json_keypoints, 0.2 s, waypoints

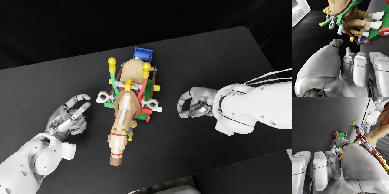R 402 -104 114, -21 65 -73, -78 34 52, 0, tips -33 -97 186, -33 -100 187, -18 -80 94, 2 -81 88, 23 -81 82. L 493 181 137, 25 -95 16, 73 8 -68, 32, tips -41 80 195, -40 119 195, -17 77 97, 3 78 91, 24 78 85. Camera 265 36 727, 33 -7 -94, -21 -98 0
{"right": {"points": [427.3, -182.1, 201.6, 409.9, -107.9, 108.4, 394.2, -101.1, 118.8], "thumb": [-33.0, -96.9, 185.9], "index": [-32.7, -99.9, 187.0], "middle": [-18.3, -79.7, 93.9], "ring": [1.8, -80.6, 87.8], "little": [22.9, -81.2, 81.8]}, "left": {"points": [463.3, 295.9, 116.9, 512.4, 183.4, 119.2, 474.6, 179.4, 154.0], "thumb": [-41.1, 79.7, 194.8], "index": [-39.6, 118.7, 195.3], "middle": [-17.2, 77.3, 97.4], "ring": [2.6, 77.6, 91.5], "little": [24.1, 78.3, 85.1]}}

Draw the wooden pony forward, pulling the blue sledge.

{"right": {"points": [426.5, -184.2, 198.2, 408.8, -109.7, 105.2, 393.2, -103.0, 115.7], "little": [23.0, -81.1, 81.9]}, "left": {"points": [470.4, 290.0, 119.8, 514.2, 176.1, 103.8, 470.8, 167.9, 135.0], "thumb": [-40.6, 80.8, 194.4], "index": [-39.6, 118.5, 195.3], "little": [24.0, 78.4, 85.0]}}
